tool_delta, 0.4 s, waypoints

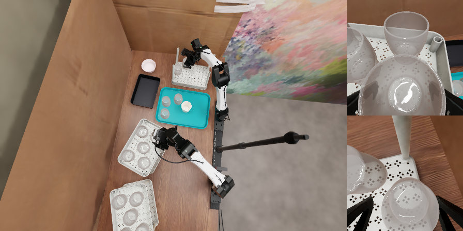R 107 1204 778, -45 87 18, 41 2 91, 82. L -100 1012 148, -77 59 26, 32 0 95, 71. Camera 1310, 0 96 27, 100 0 0

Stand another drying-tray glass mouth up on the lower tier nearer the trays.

R501504499499500501485 L491503499497498501482
